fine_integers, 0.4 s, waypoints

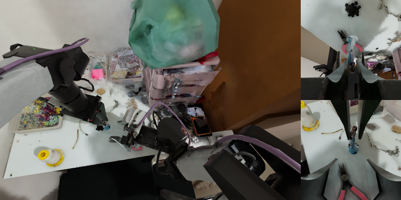R 280 21 69, 46 88 -15, 89 -46 0, 50. L 306 63 100, -9 -15 -98, 89 -46 -1, 13. Camera 122 -27 564, 46 -14 -88, -16 -98 8
28030,2125,6855,-16881,-10191,-14554,5040,30613,6339,9954,26062,15787,-2387,1284

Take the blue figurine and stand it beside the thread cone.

30213,6018,6261,-16878,-10207,-14514,5013,30613,6339,9954,26062,15787,-2387,0
